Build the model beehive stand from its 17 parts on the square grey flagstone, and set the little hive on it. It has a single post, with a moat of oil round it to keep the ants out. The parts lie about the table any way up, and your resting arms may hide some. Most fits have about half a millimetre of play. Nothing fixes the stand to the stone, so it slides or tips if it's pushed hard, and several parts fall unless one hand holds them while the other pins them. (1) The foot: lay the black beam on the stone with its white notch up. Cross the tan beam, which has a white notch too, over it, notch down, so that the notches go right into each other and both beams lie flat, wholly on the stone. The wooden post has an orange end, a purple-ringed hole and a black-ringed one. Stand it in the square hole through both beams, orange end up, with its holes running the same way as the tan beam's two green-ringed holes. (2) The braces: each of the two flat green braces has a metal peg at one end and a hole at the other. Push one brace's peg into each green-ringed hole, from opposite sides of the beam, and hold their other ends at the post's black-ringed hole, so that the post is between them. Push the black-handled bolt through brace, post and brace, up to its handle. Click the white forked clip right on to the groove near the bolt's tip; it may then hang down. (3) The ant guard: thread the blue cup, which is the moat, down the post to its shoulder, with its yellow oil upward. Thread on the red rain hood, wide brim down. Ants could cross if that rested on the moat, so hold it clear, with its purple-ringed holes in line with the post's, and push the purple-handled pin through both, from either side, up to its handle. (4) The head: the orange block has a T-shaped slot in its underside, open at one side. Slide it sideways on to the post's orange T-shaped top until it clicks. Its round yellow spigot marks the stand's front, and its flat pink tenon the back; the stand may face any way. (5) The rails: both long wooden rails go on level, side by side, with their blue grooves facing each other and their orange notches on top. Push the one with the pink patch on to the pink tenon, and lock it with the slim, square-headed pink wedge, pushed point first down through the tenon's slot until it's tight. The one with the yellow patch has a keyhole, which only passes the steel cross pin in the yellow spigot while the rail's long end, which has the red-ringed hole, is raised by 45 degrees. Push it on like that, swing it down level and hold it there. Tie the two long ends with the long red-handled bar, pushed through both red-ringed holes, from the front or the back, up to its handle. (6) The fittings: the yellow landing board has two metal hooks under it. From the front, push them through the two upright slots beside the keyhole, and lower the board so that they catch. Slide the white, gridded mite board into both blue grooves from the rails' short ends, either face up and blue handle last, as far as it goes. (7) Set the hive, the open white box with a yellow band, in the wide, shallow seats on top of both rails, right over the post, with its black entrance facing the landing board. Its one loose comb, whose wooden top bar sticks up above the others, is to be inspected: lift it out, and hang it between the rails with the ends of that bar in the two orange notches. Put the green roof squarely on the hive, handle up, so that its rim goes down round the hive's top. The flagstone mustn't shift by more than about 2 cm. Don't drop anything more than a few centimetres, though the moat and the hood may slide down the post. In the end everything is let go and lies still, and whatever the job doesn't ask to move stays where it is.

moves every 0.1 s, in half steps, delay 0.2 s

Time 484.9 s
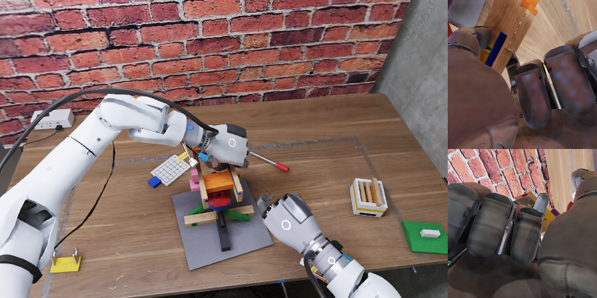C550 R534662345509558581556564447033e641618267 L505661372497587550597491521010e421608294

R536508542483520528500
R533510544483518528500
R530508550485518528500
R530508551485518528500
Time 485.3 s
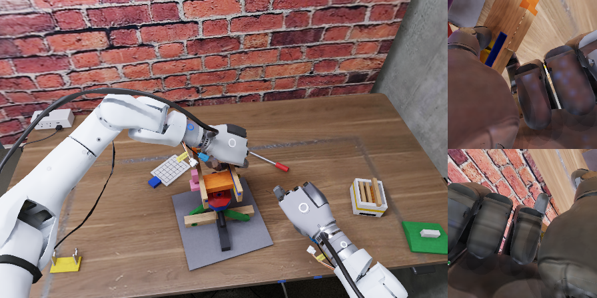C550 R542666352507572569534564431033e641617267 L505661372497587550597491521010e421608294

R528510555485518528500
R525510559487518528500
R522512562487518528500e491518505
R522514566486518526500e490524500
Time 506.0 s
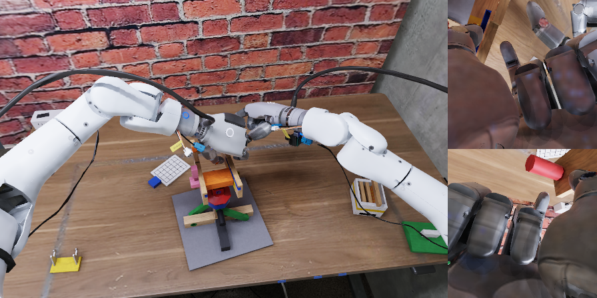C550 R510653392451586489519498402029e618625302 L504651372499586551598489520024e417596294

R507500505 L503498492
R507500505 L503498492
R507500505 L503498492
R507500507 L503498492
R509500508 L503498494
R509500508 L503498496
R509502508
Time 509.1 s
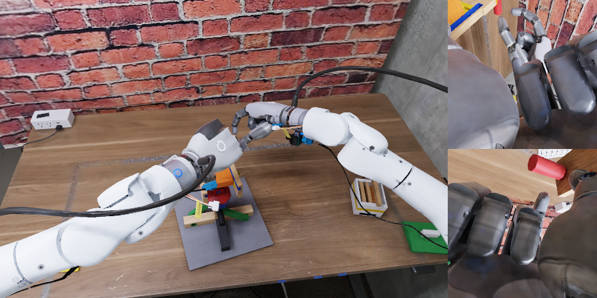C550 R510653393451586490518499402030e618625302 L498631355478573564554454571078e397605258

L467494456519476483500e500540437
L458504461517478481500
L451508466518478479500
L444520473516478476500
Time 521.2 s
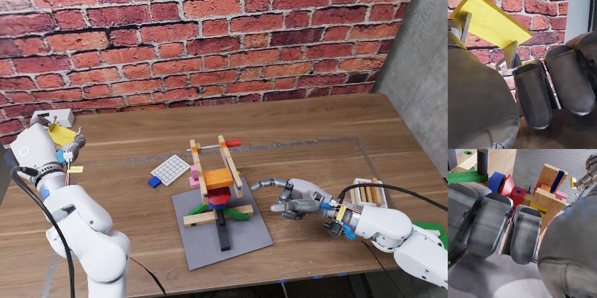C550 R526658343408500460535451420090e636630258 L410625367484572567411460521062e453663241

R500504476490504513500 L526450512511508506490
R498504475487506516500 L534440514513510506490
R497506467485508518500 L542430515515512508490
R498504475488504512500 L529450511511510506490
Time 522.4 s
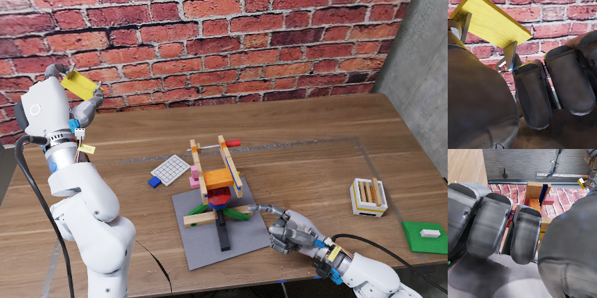C550 R522660330409467477538447424090e629640240 L428596375494553584420447527062e451662249

R466508499502512511500 L536456500512510504490
R451504504508516511500 L547450497514512504490
R437504502508516515500 L557440497516516503490
R459504503504510511500 L539458496512512502490
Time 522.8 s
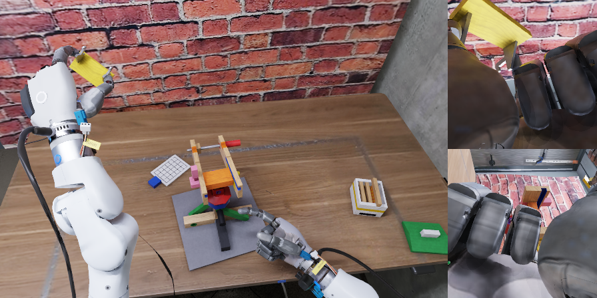C550 R515661328410459485535452420090e621648235 L436587375499546589423443529062e451661251

R483504503 L539460494512510502490
R499502504 L550456492512514500490
L562446490514518500490e496496512
L540460490512512502490e492496509
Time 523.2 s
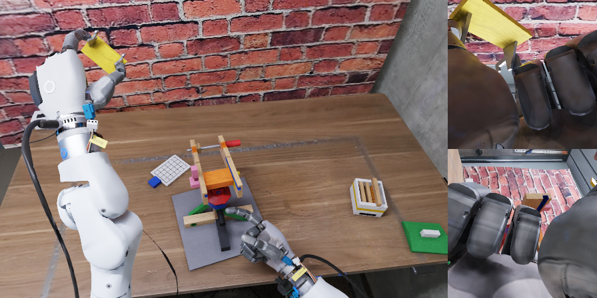C550 R508662328412454488534456417090e611654233 L445579375506539592426440531062e451661253

L542464489512512502490
L553462484512516498490
L566456482514520498490
L545468487510514500490
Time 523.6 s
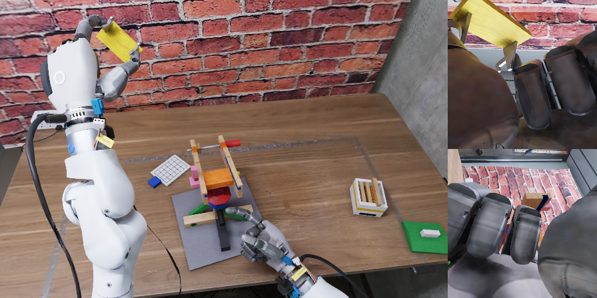C550 R508662328412454488533456416090e611654233 L454571373516532593429437533062e451660255

L543472483511514498490
L556468477513518494490
L567466472513522494490
L543480483509514497490
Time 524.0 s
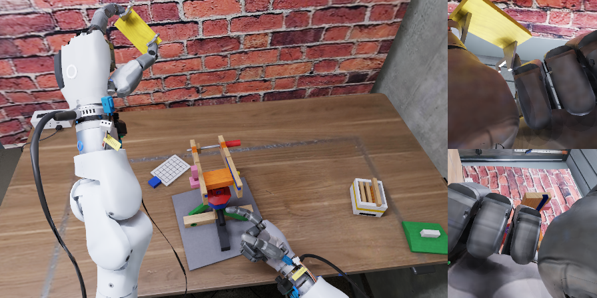C550 R508662328412454488533456416090e611654233 L464565371527524593432436536062e453660255

L542484478507516495490
L557484471509522491490
L560482467510524489490
L560492465508524487490
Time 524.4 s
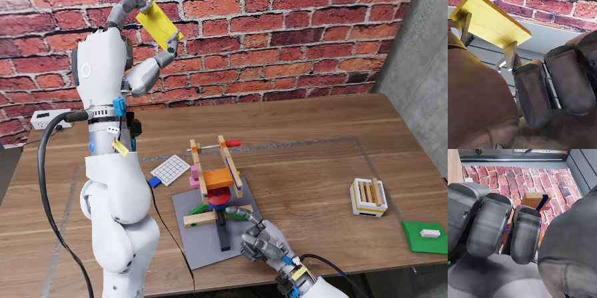C550 R508662328412454488533456416090e611654233 L474561367539517590434436541062e455661255

L561498461507526485490
L550502470504522488490
L544510467503524484490
L549516459504528478490
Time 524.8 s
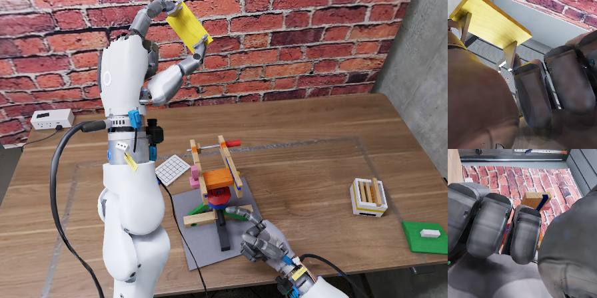C550 R508662328412454488533456416090e611654233 L486560360555509583437440549062e460663250

L549532457498530475490
L545542461494530475490
L534552463492528472490
L528560466491526470490
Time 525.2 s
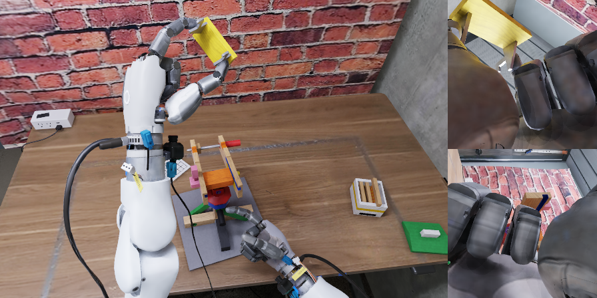C550 R508662328412454488533456416090e611654233 L496563353571499570439449561062e464664241

L521572473486524471490
L516576474484522471490
L508552485489512482490
L504554486489510482490e500494451
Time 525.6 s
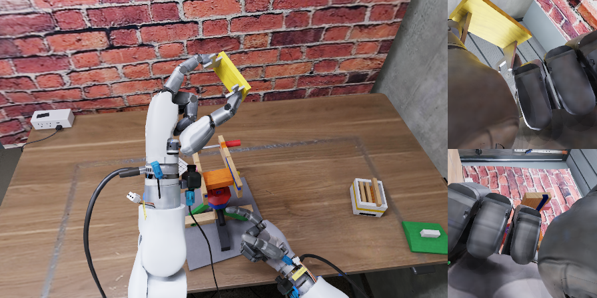C550 R508662328412454488533456416090e611654233 L501574346582487556443465574062e469665227

L503560482487514478490e497492445
L506564487487512482490
L502566488487510482490
L499568484487510480490
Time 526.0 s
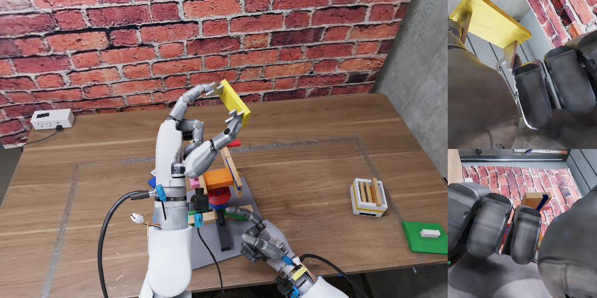C550 R508662328412454488533456416090e611654233 L502585343584479550446479582062e470663216

L500574486485510481490
L498574486485508481490
L496576485485508481490
L496580485485508481490
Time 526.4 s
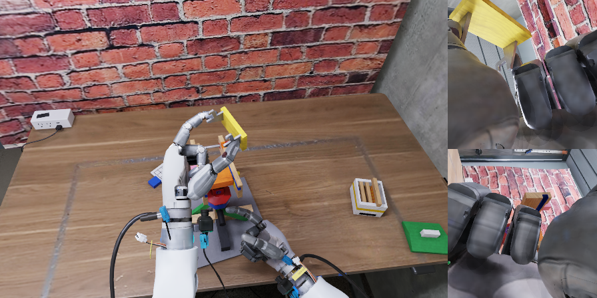C550 R508662328412454488533456416090e611654233 L501597340584472546450494586062e471661207

L498554489490504488490
L498554488489504490490
L494562485488504486490
L495580483484506483490
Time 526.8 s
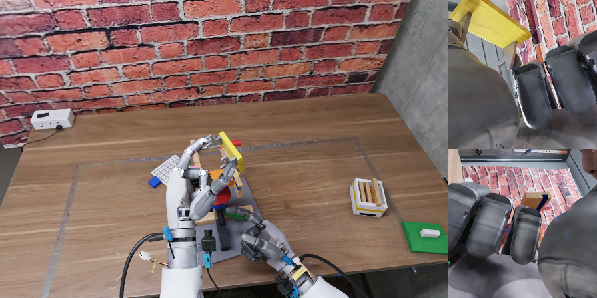C550 R508662328412454488533456416090e611654233 L501609338583466545454506589062e471659200

L498556488490504488490
L496554487489502490490
L492562485488502488490
L495578483484504485490
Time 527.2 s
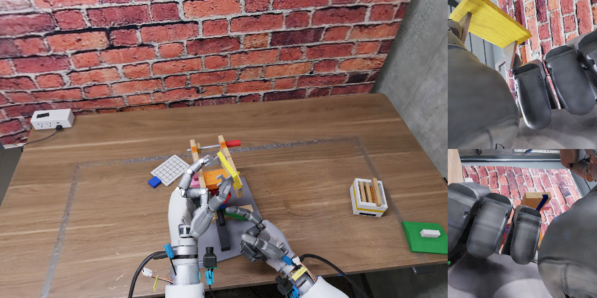C550 R508662328412454488533456416090e611654233 L500621336580462546458518589062e471656195

L498554488489502490490
L496552485491502492490
L493560481490502488490e488492486
L493574481488502488490
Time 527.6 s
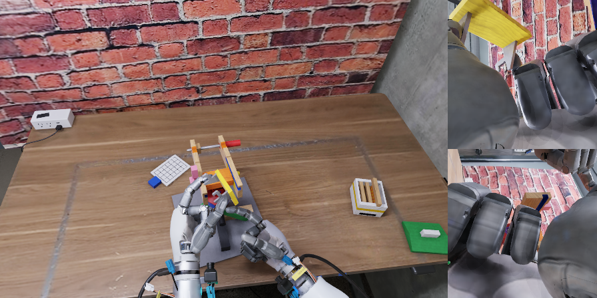C550 R508662328412454488533456416090e611654233 L498632333578459548461528588062e472654192

L498554486491502492490
L498544488493502495490
L498538488493500493490
L498538489493500495490
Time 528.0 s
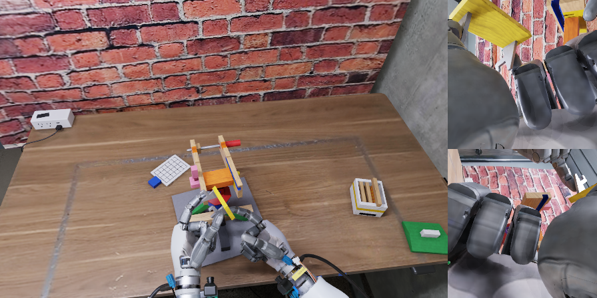C550 R508662328412454488533456416090e611654233 L497643330575457550464536586062e470653190

L497530491495500495490
L497522491497500495490
L497520493
L499516494496500497490
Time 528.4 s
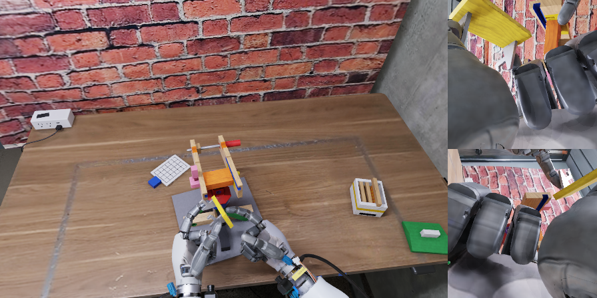C550 R508662328412454488533456416090e611654233 L496650329574456551466541584062e470653189

L499514496
L499514496497500495490
L497516495
L499510496
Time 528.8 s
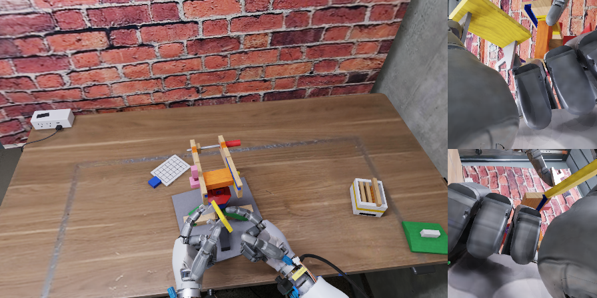C550 R508662328412454489533456416090e611654233 L496653328573456552466543584062e471653188

L498504498
hold
hold
hold
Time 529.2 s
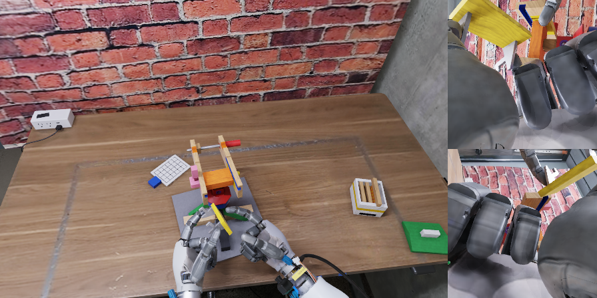C550 R508662328412454489533456416090e611654233 L496655327572455553467544583062e471653188

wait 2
R486488500500498498500
R470478499
R470476495
R479484495
R484490497
R488492498
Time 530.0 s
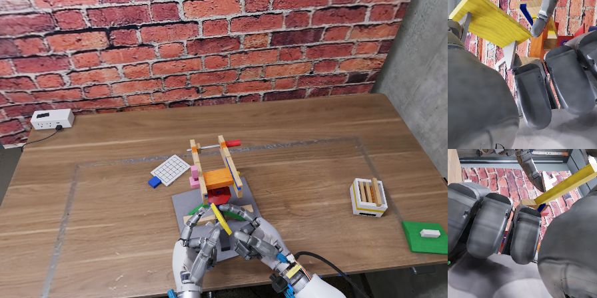C550 R504659328411455488533456417090e610655234 L496655327572455553467544583062e471653188

R488492498
R486492496
R486492496
R492494497500498498460
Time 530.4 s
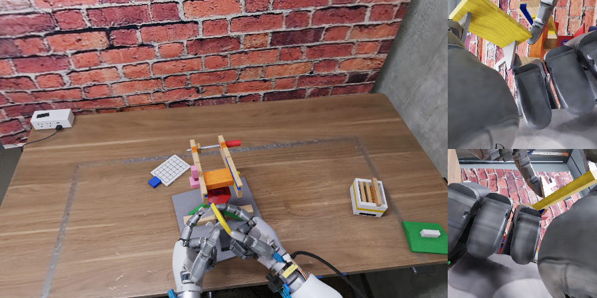C550 R501658328411455488533456417090e610655234 L496655327572455553467544583062e471653188

R496498499500498498460
R500498500500500500460
R500498500500500500460
R500500500500500500460
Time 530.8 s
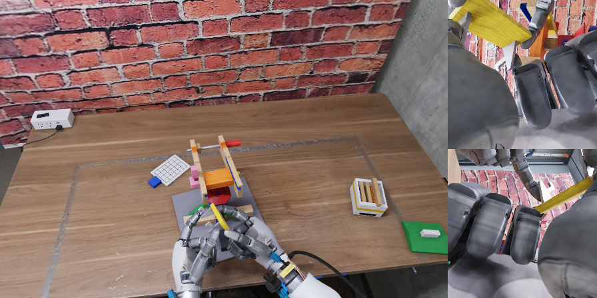C550 R500657328411456487534456417073e609655234 L496655327572455553467544583062e471653188

hold
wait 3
L502500500500500500519
L502500500500500500519
L502500500500500500517
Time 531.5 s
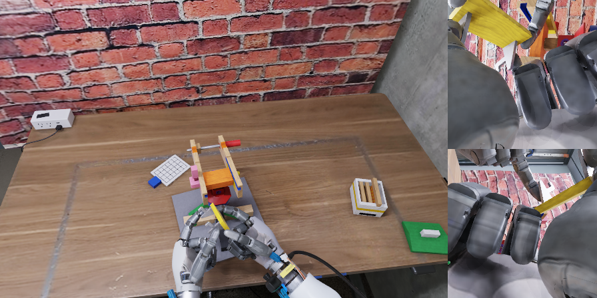C550 R500657328411456487534456417073e609655234 L496655327572455553467544583062e471653188

hold
hold
hold
hold
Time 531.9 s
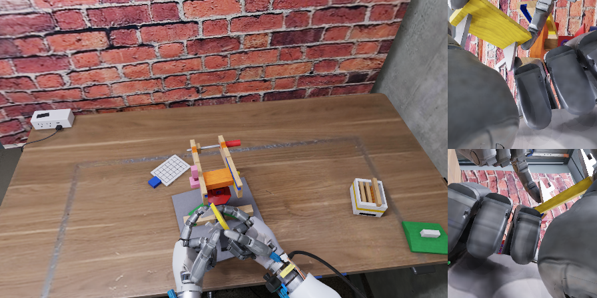C550 R500657328411456488534456417073e609655234 L496655327572455552467544583075e470652188

L487508492
L478512484
L477516482
L485510490
L487508492
L485508490
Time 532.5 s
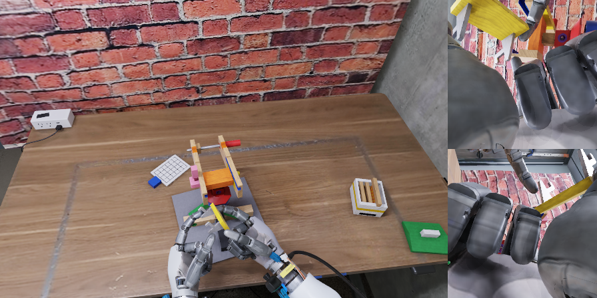C550 R500657328411456488534456417073e609655234 L493657325572455553467544583075e469652187

L485510490
L487510490
L487508490
L487508492
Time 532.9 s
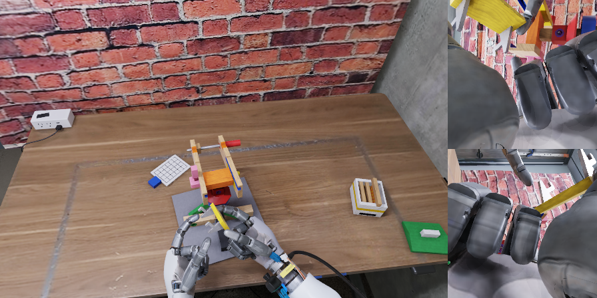C550 R500657328411456488534456417073e609655234 L491658324572455553467544583075e468651186

L489506494
L494502497
L496502497
hold
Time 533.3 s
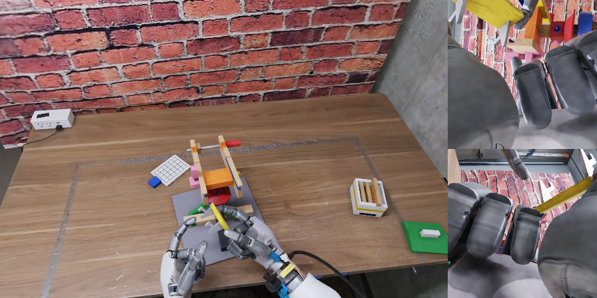C550 R500657328411456488534456417073e610655234 L489659322572455553467544583076e467651186

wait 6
R527486506509496491490
R553474513517492482490
R560468518519492483490
R558470519519492483490
R562472520519492481490
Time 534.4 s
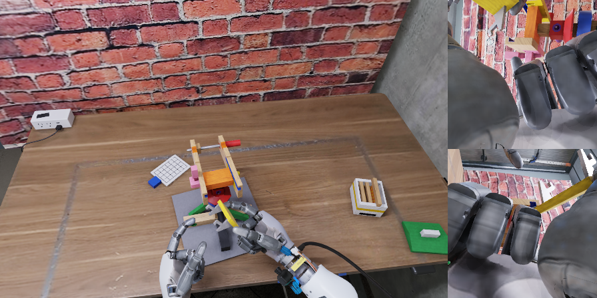C550 R506654329409463482534459415073e616651237 L489659322572455553467544583076e467651185

R563472524519492481490
R560474528519492481490
R562478532520494479490
R563480537517494481490
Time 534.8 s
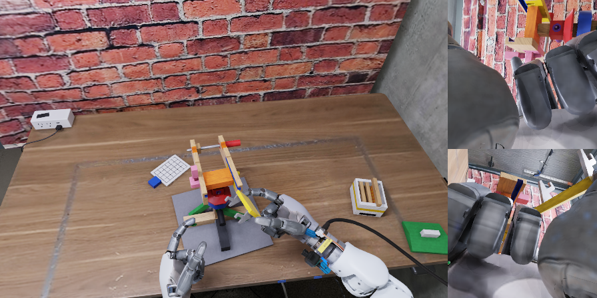C550 R518649333407477472534466412073e627643243 L489659322572455553467544583076e467651185

R560486542518494479490
R557492550520496475490
R549490546520496479490
R540496553520496477490
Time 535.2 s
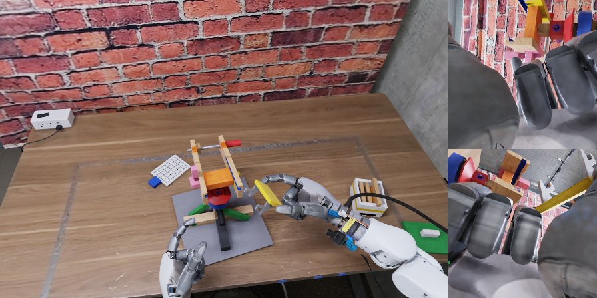C550 R529646340406495466534472410073e634635249 L489659322572455553467544583076e467651185

R534508562521496473490
R526504553515498480490
R511510555515500480490
R498526561518498475490
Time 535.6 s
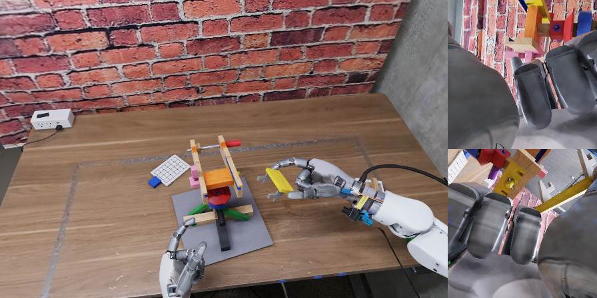C550 R537646350408514464533478408073e636631258 L489659322572455553467544583076e467651185

R499516555515500480490
R483514552513500484490
R470524550513500480490
R468520549513502482490
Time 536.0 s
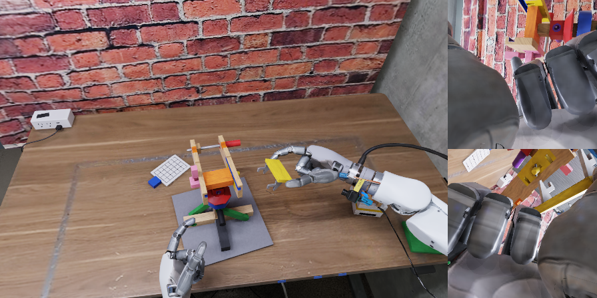C550 R537651360412532465531484406073e634631266 L489659322572455553467544583076e467651185

R480506533510502489490
R478506521505500493490
R475510518505500493490
R473508516505502493490
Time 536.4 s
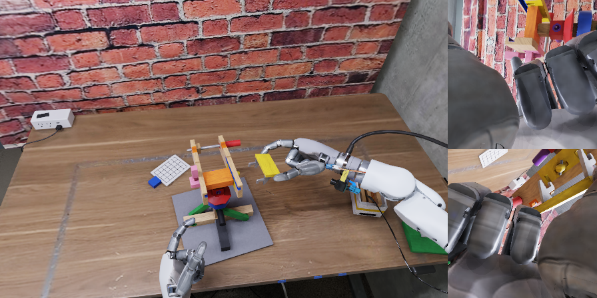C550 R532655367416544469529488405073e631633272 L489659322572455553467544583076e467651185

R478506513503502494490
R481502507
R484500501
R484500499502500498490
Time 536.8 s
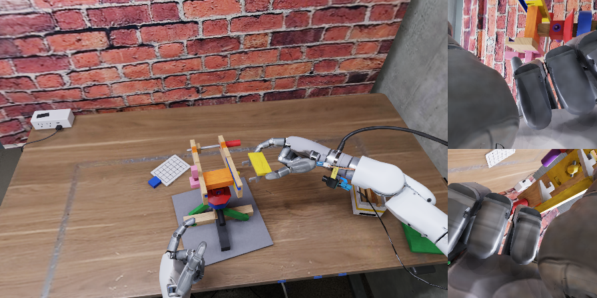C550 R528657370418549471527489404073e629634275 L489659322572455553467544583076e467651185

R482500497
R482498497
R484498497
R490498498
